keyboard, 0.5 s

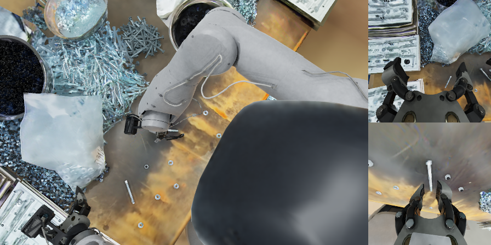R -76 1031 201, -1 100 0, 9 0 100, 29. L -338 815 -61, -65 58 49, 61 1 79, 121. Camera 1071, 0 98 21, 100 0 0

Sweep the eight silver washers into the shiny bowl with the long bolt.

R> a2 f12 s4 q1
